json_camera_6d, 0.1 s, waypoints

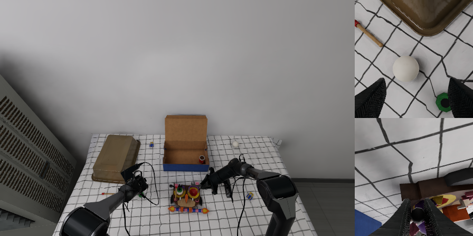R 140 364 884, -63 60 49, -6 59 -80, 14. L -241 363 840, -38 44 81, 76 -35 55, 65. Camera 936, 0 -69 -73
{"right": {"position": [0.140, 0.364, 0.884], "rotation": [0.774, 0.535, 0.339, -0.058, 0.593, -0.803], "gripper": 0.014}, "left": {"position": [-0.241, 0.363, 0.840], "rotation": [-0.527, -0.825, 0.203, 0.759, -0.349, 0.550], "gripper": 0.065}}

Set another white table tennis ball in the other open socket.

{"right": {"position": [0.142, 0.365, 0.885], "rotation": [0.774, 0.535, 0.339, -0.058, 0.593, -0.803], "gripper": 0.008}, "left": {"position": [-0.247, 0.370, 0.837], "rotation": [-0.524, -0.825, 0.213, 0.751, -0.330, 0.571], "gripper": 0.066}}
